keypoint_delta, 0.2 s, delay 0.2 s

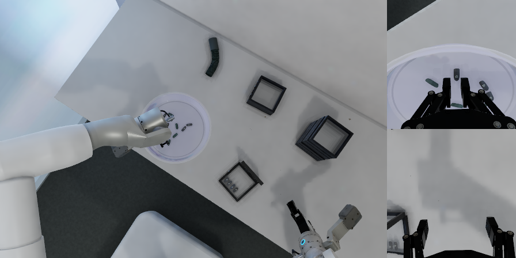R 310 1061 -109, 8 93 37, 63 24 -74, 72. L -103 1131 129, 0 100 0, -49 0 87, 13. Camera 1158, 0 99 13, 100 0 0

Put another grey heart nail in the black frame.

R500500500500500500500500500 L498517502503499496498499504
